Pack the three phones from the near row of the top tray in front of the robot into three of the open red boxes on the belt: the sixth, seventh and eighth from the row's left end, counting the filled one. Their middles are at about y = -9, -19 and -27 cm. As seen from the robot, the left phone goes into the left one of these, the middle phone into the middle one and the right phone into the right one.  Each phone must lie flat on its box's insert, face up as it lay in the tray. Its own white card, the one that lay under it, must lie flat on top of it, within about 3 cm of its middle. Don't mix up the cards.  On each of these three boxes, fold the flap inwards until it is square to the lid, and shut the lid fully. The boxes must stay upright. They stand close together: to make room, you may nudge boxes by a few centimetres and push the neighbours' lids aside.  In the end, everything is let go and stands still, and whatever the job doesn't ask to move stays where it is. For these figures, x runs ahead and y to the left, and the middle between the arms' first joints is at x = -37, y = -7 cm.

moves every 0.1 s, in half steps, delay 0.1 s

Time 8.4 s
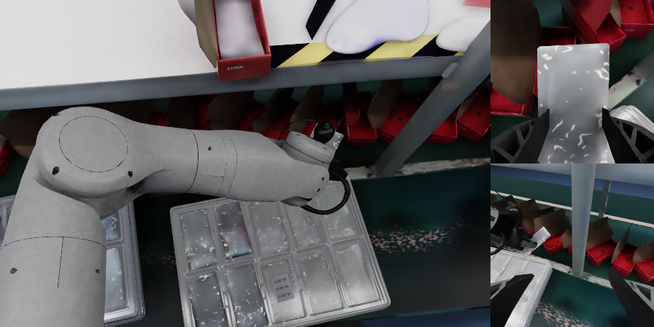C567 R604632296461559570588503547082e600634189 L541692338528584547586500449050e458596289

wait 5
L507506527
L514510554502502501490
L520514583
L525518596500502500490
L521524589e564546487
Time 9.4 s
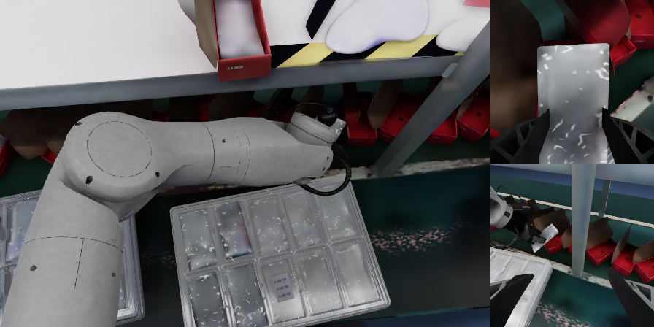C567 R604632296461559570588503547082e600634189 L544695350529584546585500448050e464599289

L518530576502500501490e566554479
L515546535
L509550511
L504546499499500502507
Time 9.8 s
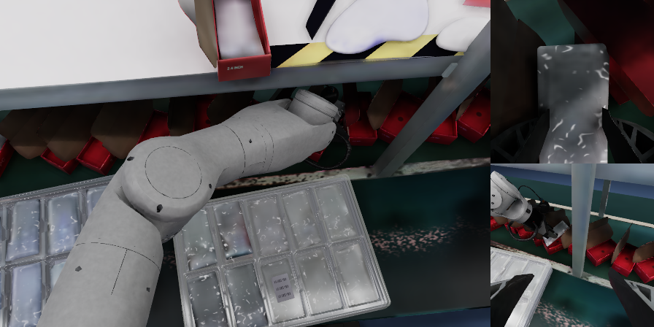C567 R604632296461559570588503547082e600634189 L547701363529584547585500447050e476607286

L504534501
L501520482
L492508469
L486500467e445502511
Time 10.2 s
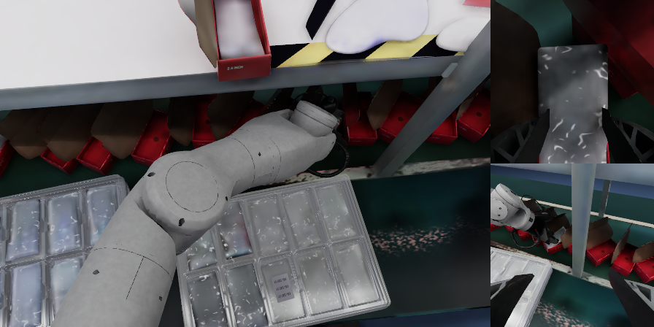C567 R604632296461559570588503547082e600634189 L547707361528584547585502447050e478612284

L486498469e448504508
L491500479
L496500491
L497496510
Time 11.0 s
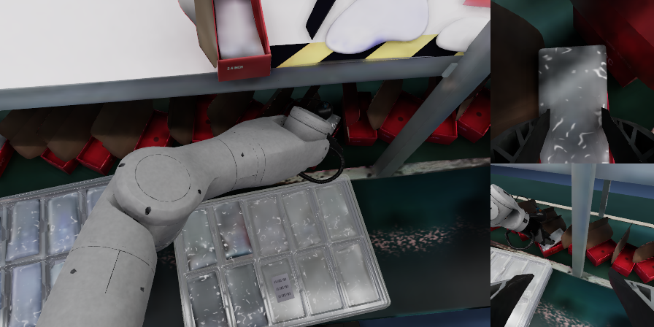C567 R604632296461559570588503547082e600634189 L545707358528584547585501447050e472612285

L500500500501500498510
L498502499500500500505
hold
hold
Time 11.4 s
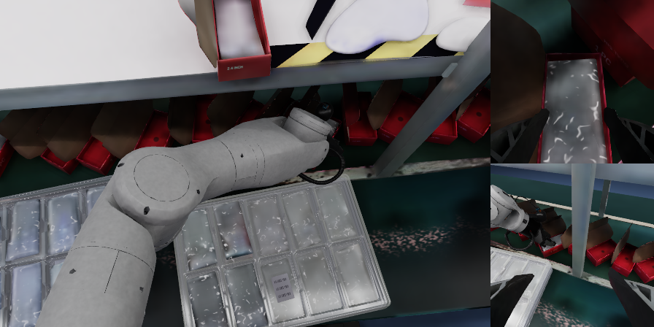C567 R604632296461559570588503547082e600634189 L545707358529584547585501447060e471611285

hold
L491480489
L484462477
L470448444
L458450413
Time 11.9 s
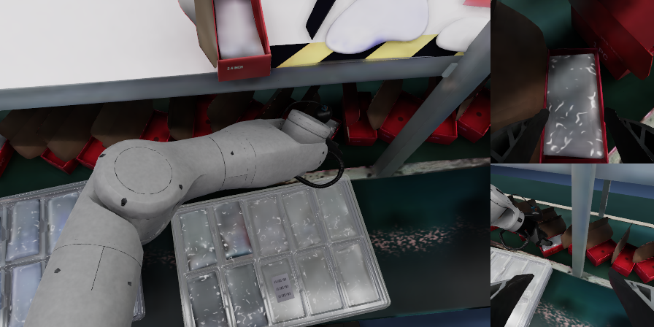C567 R604632296461559570588503547082e600634189 L543703353528584547585501447060e465609286

L452460389494496498500
L454464383490488499500e407510482
L463476379483476501494e436536476
L474490372475466499494
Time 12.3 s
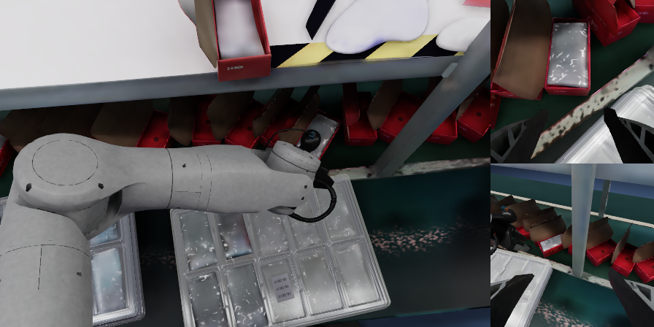C567 R604632296461559570588503547082e600634189 L533695332523586545589501454059e448607286

L483496368469460500492
L485498371466456501495
L486498373466454503500e507544483
L488500372466456503500e509540484
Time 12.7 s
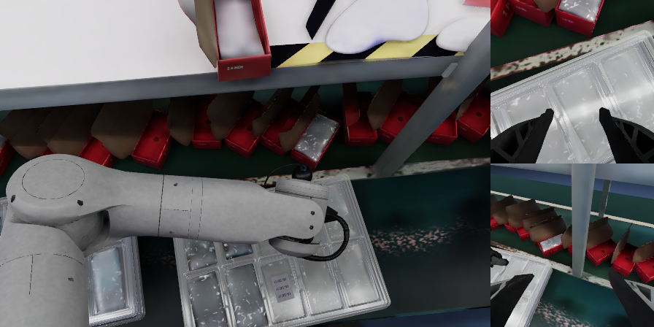C567 R604632296461559570588503547082e600634189 L527694306509595531599496485051e444614282

L488500372466456501500
L485498375468456501500
L488510388473464501500
L490522404479472500500e500514492
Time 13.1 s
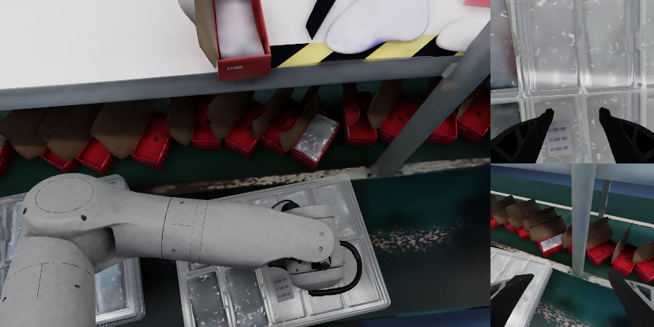C567 R604632296461559570588503547082e600634189 L523695281500599511598498519051e445621279

L490536433487486501500e502500501
L491540460
L495524482
L498508491e505498504
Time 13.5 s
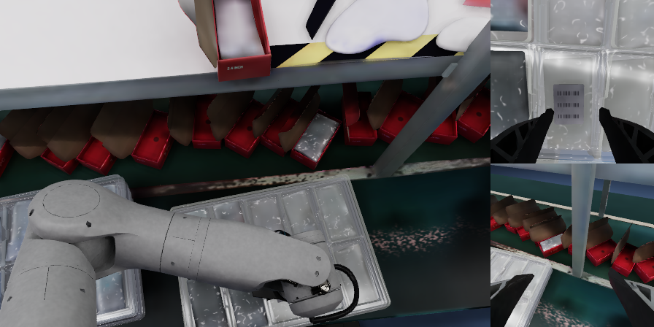C567 R604632296461559570588503547082e600634189 L522701269499600503596500527051e445623278

hold
hold
hold
hold
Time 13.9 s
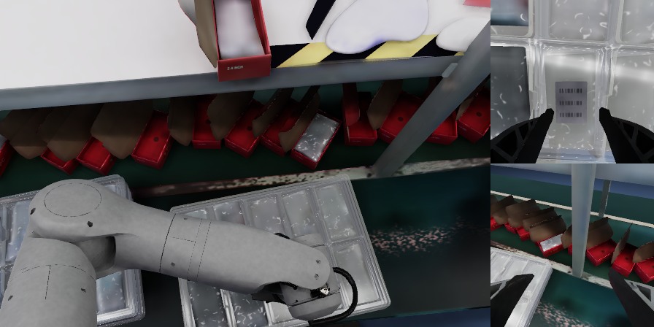C567 R604632296461559570588503547082e600634189 L521702268499600503596500527051e445623278

hold
L499504502
L500508500502502501500
L496512499e510476515
L498512499500504500500e513468520
L493504509
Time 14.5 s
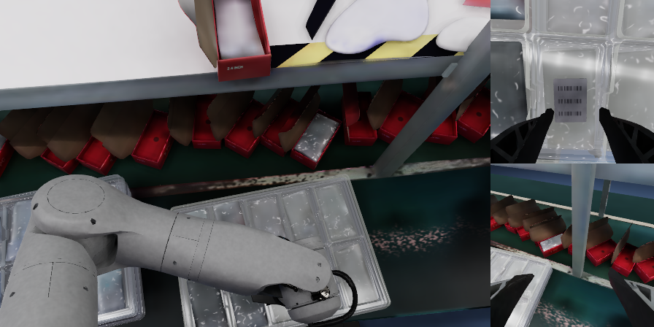C567 R604632296461559570588503547082e600634189 L522704268500600503596500527051e446621279

L496506505
L500510500e511482512
L500512500e515478515
L496508505
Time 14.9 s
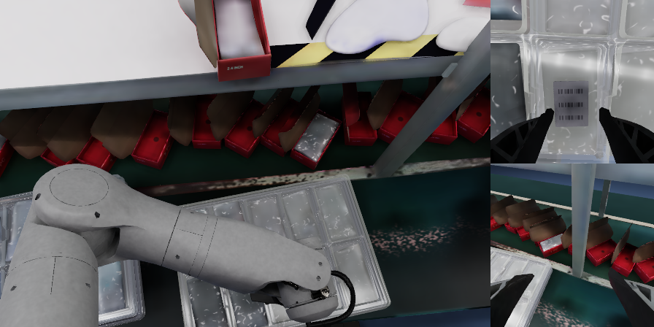C567 R604632296461559570588503547082e600634189 L521705268500600503597500526051e448618282

L497510503
L499510502
L500510500e510492507
L501510498e510490507
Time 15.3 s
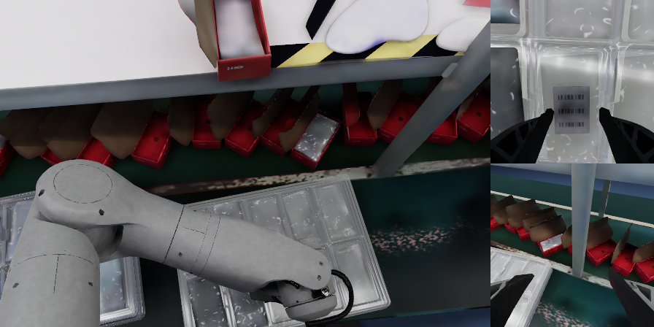C567 R604632296461559570588503547082e600634189 L521707268499600503597500526051e449616282

L497508503
L498510501
L499506502500500500460
L500500500500500500460
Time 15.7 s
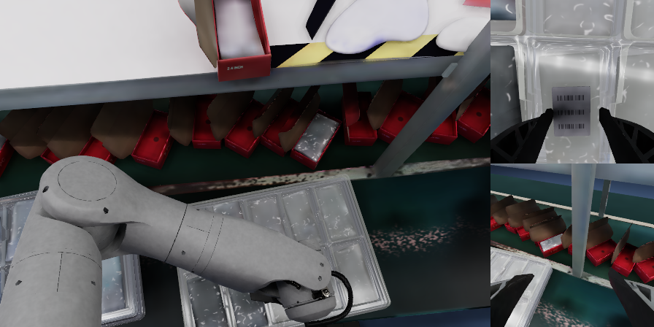C567 R604632296461559570588503547082e600634189 L521708268499600503597500525045e450615283

L500500500500500500462
L500500500500500500466
L500500500500500500466
L501478504500500500466
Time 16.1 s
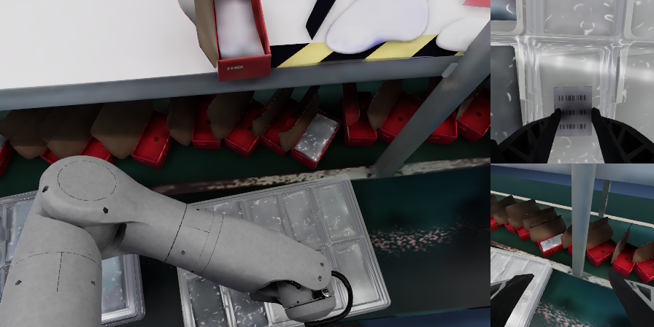C567 R604632296461559570588503547082e600634189 L521708268499600503597500525035e450615283

L502456509
L508444529504506499490
L510446546509510498490
L520462583518524497490
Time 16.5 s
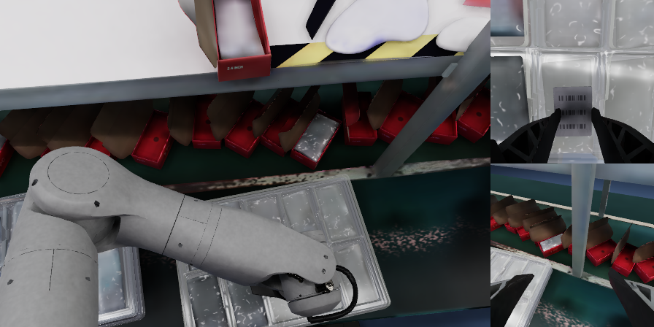C567 R604632296461559570588503547082e600634189 L522700272499600505597500523035e449610285

L527478610526536497490
L529488627530538496490
L527490626530540496490
L524494627530540496490
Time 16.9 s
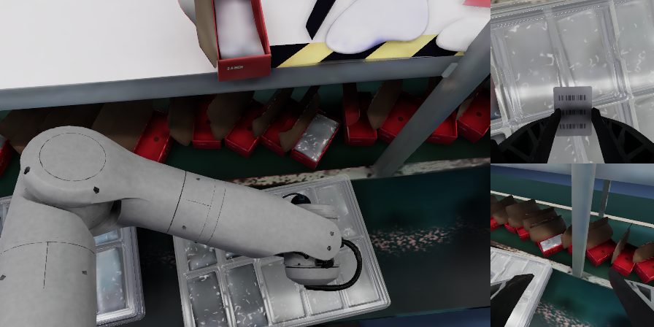C567 R604632296461559570588503547082e600634189 L528696293506597521600494496035e451603287

L526498628530540496490
L524504627530538498490e500504500
L525506625530538498490e501514498
L524514615522532496490
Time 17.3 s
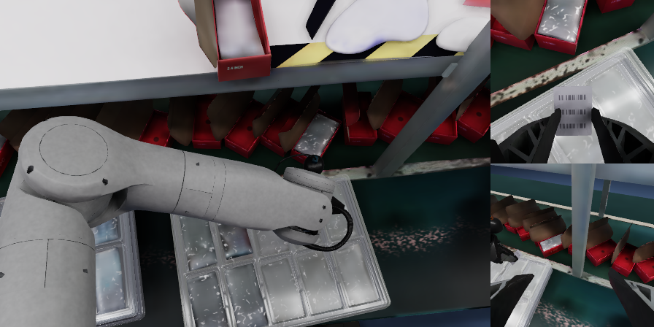C567 R604632296461559570588503547082e600634189 L535695319519590539593496464035e452599288

L520516612521530498490
L523518604515520500490
L522520598508510502490e542532497
L525520588504504501490e550540493
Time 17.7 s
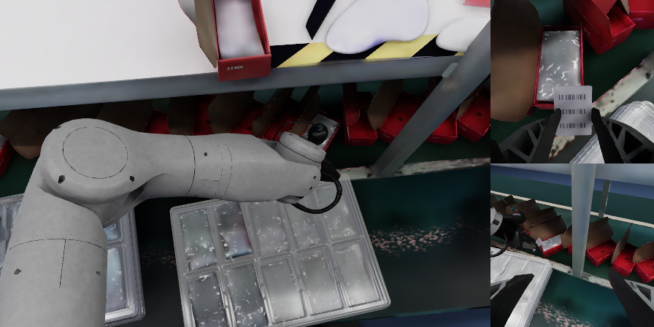C567 R604632296461559570588503547082e600634189 L540698342528585545585500447035e457601288

L526526576
L522528554
L515528533
L508534515
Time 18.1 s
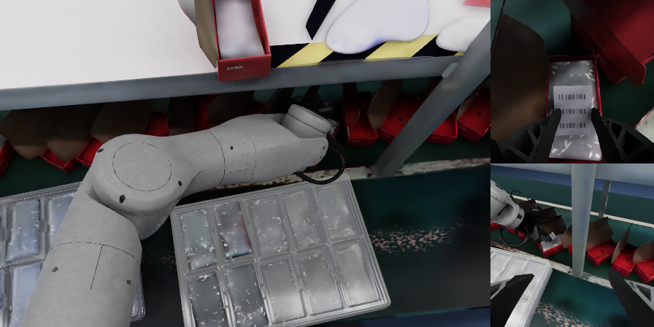C567 R604632296461559570588503547082e600634189 L544702356529584546584500446035e468608287

L506532508
L502522501500500500514
L501510496500500500512
L499506496499500502511
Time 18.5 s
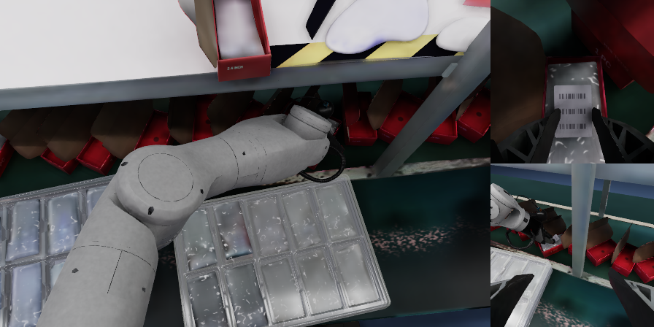C567 R604632296461559570588503547082e600634189 L546707358529584546585500447041e473611285

hold
hold
L497504497
L498502499
L498502499
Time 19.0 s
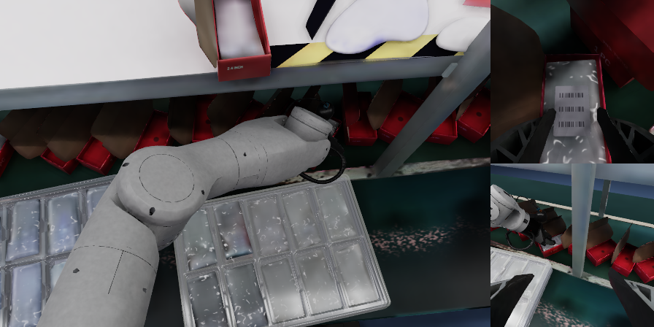C567 R604632296461559570588503547082e600634189 L546707358529584546585501447047e473611285

hold
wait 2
L494484490
L487468480
L466446453508500492483
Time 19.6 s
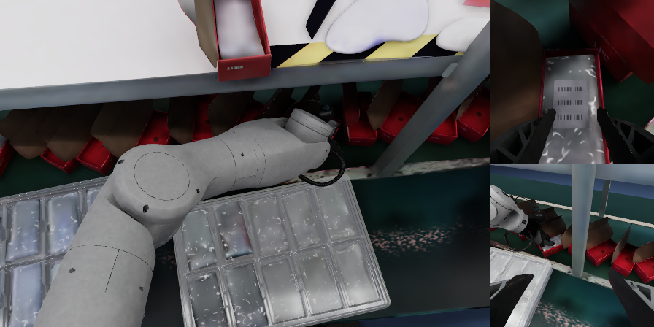C567 R604632296461559570588503547082e600634189 L545706356528584546584501446047e469610286

L448436427516500488483
L422446417516502488472
L408450428518502486481e353492469
L402456458518500488478e366500458
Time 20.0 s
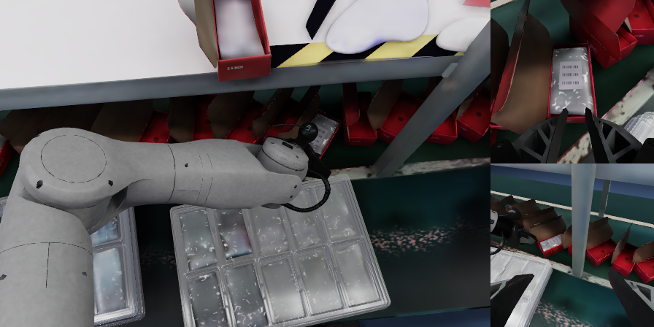C567 R604632296461559570588503547082e600634189 L534694342535576555584501445018e447603286

L410458481516498486486
L429462524518498486500
L446466551518498488500
L485480560510498493500
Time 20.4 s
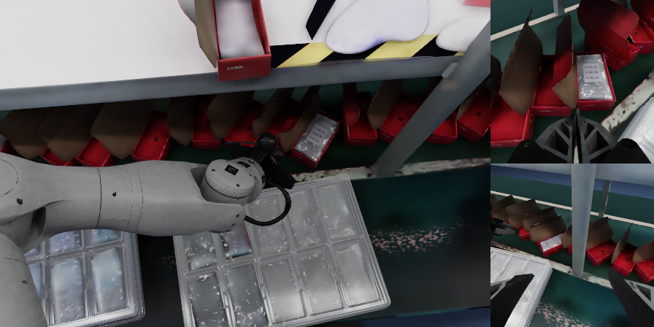C567 R604632296461559570588503547082e600634189 L519687341542564564584499445000e428603279

L516496554e521518508
L542500551e541526516
L548504551
L548516534
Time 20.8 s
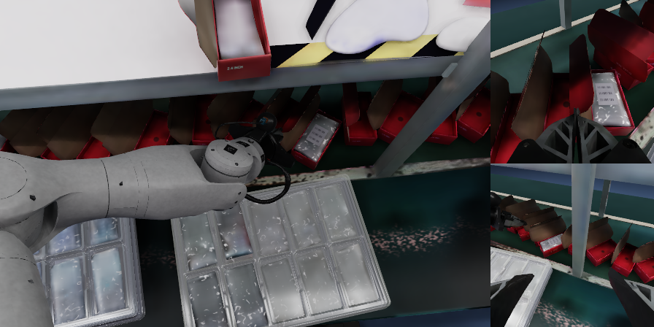C567 R604632296461559570588503547082e600634189 L522686352543562566584499446000e431605280

L549524516
L541520495
L533504485
L528502483
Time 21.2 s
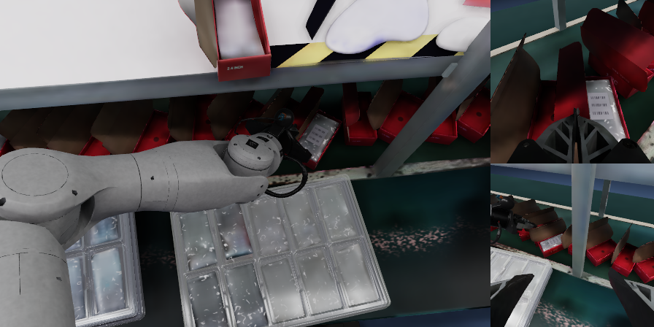C567 R604632296461559570588503547082e600634189 L530689355543562566584500446000e439609283

L528504481
L518504488e505516495
L506502493e499512496
hold
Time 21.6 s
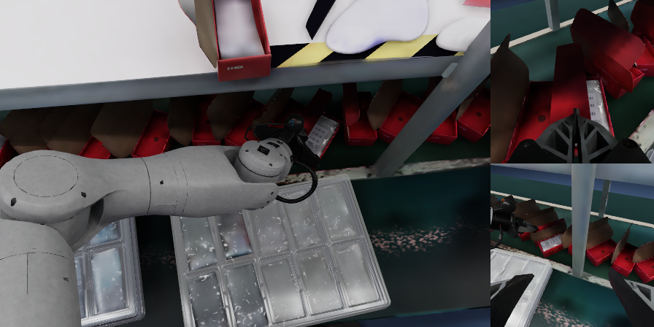C567 R604632296461559570588503547082e600634189 L534689352543561566584499445000e441610283

hold
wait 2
L485488510501498502500
L469474520
L453492534
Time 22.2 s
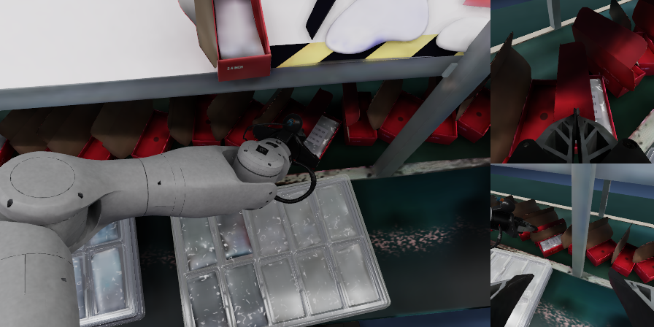C567 R604632296461559570588503547082e600634189 L532688353542562566584500446000e440610282

L445518541
L467536522
L498536501
L533520480e516528494
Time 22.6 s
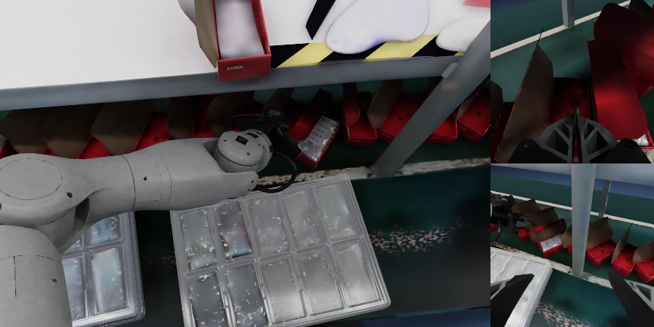C567 R604632296461559570588503547082e600634189 L524692358542562567585501447000e437610281

L545506473e518526497
L558502464
L563504462
L560516463
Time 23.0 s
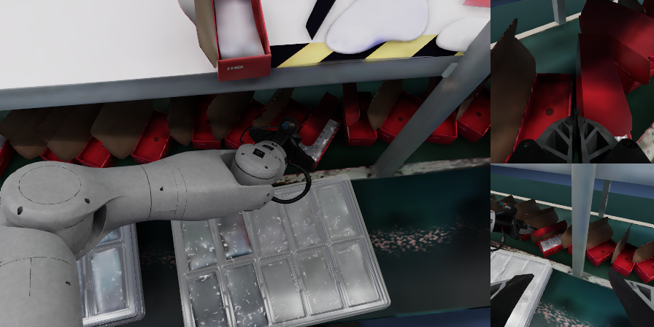C567 R604632296461559570588503547082e600634189 L532694353541562567585501447000e441615281

L555528466
L543544473
L538554475
L521546485e526540482
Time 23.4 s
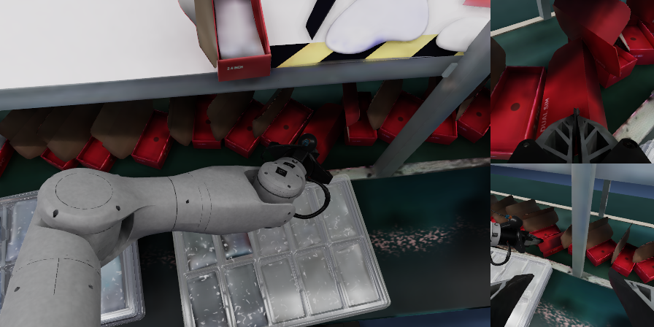C567 R604632296461559570588503547082e600634189 L542701347542562567585501447000e449620280

L510534493e513532483
L500524500
L502516501
L504506501
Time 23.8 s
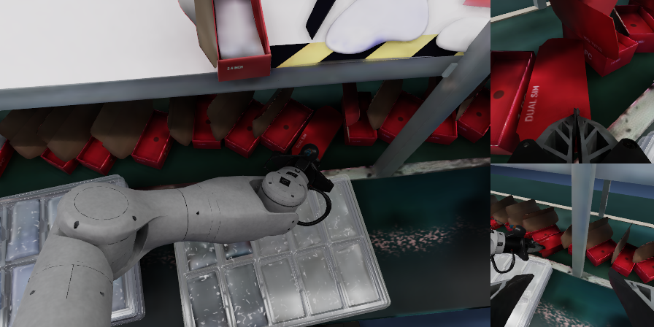C567 R604632296461559570588503547082e600634189 L543707346542562567584501446000e452625278

L502502499
L502502499
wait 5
L489482480
L477460462
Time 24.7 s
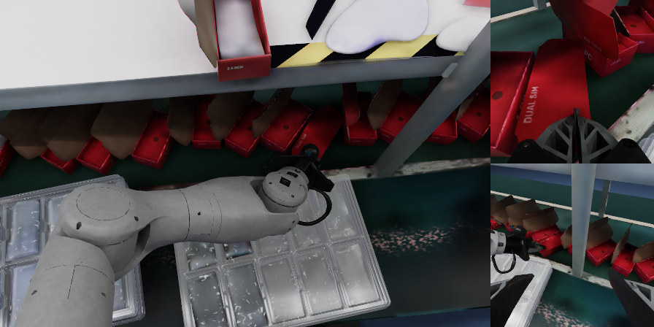C567 R604632296461559570588503547082e600634189 L543707345542562567584500447000e451625278

L459442440496496501514
L448434425491490502508
L450452411481480501520e435504473
L452472405472472503515e456524465
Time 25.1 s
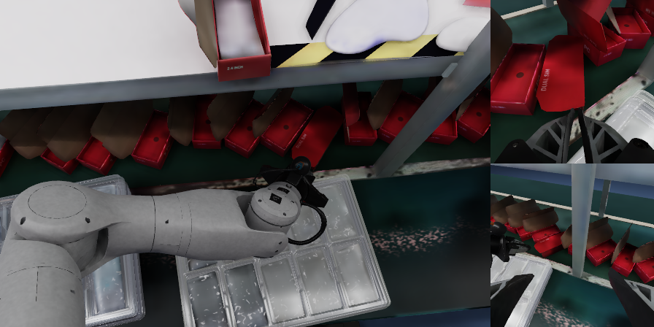C567 R604632296461559570588503547082e600634189 L534697332536566566588499452012e439622276

L455490394466468501527
L458494392466468501518
L458496390466466503521
L456494390464466502513e491536466
